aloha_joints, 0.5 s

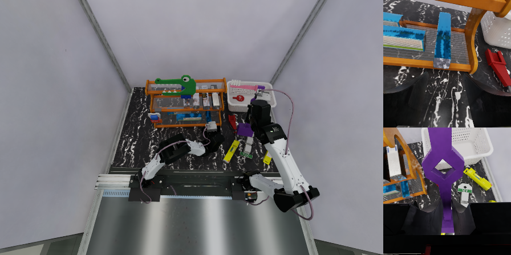R joints 18 61 72 -42 27 13, 309 -275 318, 87 -18 -46, -19 -98 3, 16. L joints -65 130 72 37 -65 -27, 357 -91 74, 99 4 -14, 6 -99 16, 67. Camera -152 17 975, 49 2 -87, 3 -100 -1
[-1.127, 2.268, 1.265, 0.651, -1.135, -0.479, 0.79, 0.316, 1.070, 1.260, -0.729, 0.465, 0.233, 0.19]

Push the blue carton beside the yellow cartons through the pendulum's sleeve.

[-1.145, 2.344, 1.323, 0.634, -1.200, -0.367, 0.80, 0.316, 1.087, 1.283, -0.671, 0.418, 0.226, 0.00]
